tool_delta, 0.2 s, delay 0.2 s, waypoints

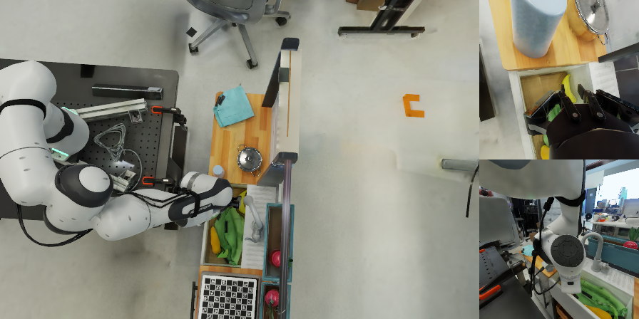R -15 1344 145, 51 82 27, 86 -45 -24, 38. Camera 1318, 0 98 22, 100 0 0

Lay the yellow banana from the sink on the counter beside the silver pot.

R491506513498499500499
